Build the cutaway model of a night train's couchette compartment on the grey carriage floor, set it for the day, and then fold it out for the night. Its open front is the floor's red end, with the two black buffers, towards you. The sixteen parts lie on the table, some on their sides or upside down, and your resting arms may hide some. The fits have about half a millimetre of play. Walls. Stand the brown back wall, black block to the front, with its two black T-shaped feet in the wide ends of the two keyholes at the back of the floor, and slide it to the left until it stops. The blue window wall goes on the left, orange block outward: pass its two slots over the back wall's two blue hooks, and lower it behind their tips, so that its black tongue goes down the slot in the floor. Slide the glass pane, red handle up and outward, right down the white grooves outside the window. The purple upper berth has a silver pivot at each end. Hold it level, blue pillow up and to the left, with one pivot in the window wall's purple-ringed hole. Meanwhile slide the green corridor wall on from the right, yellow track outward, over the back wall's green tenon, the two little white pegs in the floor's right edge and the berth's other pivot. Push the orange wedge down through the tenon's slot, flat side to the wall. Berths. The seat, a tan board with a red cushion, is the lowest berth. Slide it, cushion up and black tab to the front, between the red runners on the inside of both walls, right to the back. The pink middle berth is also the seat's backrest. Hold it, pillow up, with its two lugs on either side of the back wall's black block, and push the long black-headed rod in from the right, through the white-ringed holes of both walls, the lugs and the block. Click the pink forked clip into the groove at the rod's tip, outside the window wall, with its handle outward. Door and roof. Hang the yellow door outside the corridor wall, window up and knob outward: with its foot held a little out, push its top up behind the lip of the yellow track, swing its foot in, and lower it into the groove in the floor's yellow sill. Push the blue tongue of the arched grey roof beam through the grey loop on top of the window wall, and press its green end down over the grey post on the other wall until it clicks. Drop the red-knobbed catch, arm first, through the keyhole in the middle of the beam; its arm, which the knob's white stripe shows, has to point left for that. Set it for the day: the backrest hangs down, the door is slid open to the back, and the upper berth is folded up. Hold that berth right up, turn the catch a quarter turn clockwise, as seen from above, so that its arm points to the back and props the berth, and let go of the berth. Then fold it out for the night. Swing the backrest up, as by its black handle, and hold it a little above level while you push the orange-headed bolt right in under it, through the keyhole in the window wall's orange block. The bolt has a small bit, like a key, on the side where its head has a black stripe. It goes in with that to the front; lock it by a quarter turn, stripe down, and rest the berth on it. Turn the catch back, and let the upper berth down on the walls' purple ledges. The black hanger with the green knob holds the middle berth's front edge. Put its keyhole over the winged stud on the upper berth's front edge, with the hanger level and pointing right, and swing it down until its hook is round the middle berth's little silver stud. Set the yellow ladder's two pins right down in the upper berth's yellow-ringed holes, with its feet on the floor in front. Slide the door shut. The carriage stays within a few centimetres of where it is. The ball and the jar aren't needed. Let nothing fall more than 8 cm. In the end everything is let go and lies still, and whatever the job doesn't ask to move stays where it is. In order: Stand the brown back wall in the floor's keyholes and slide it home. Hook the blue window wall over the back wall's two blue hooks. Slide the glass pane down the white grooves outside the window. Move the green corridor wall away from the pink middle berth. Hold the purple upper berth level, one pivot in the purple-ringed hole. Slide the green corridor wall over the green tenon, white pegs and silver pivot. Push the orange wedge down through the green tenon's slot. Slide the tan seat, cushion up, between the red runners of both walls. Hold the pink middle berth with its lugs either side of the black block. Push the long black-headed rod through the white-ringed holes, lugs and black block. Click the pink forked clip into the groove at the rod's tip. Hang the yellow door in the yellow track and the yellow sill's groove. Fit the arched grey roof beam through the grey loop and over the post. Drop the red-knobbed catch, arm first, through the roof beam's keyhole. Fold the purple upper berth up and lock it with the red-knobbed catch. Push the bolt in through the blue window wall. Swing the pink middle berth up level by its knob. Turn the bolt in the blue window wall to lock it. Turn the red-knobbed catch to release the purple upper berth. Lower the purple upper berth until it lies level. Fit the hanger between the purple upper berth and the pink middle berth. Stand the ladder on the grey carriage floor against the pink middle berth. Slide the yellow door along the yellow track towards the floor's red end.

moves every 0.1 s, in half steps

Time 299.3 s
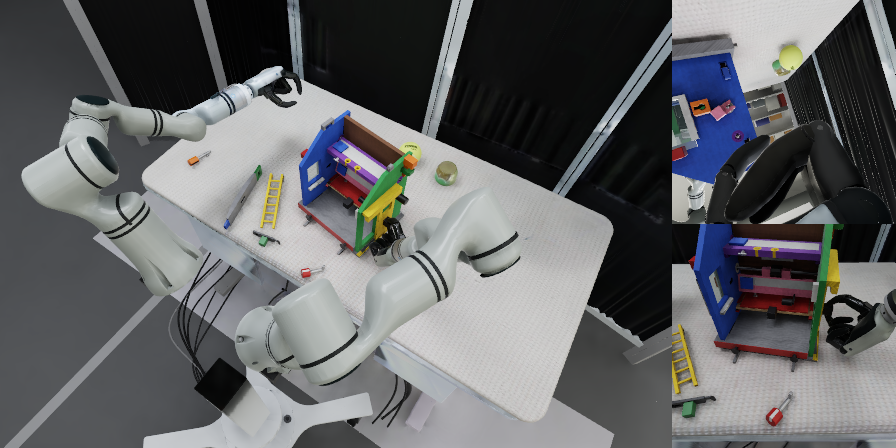C556 R532723403510498600501600502018e551622328 L473694482591530473536470589025e377648413

hold
hold
R500500500500500500520
R500500500500500500520
R500500500500500500515
